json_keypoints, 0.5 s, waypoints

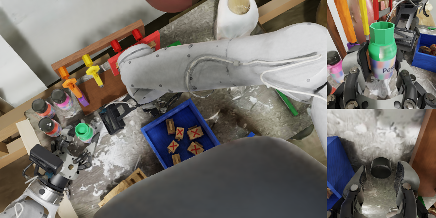R 413 -46 16, -1 1 -100, 99 12 0, 49. L 385 110 101, 58 -81 8, -81 -58 0, 41. Camera 181 7 1022, 19 -8 -98, -38 -92 0
{"right": {"points": [413.2, -47.4, 135.9, 378.3, -50.4, 16.0, 446.7, -42.2, 15.7]}, "left": {"points": [315.5, 207.9, 91.4, 360.1, 92.9, 100.9, 409.5, 128.0, 100.7]}}

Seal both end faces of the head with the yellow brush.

{"right": {"points": [412.1, -46.1, 162.7, 377.0, -49.2, 42.9, 445.6, -41.0, 42.5]}, "left": {"points": [315.5, 208.2, 92.0, 376.5, 104.8, 101.1, 392.8, 116.3, 101.1]}}
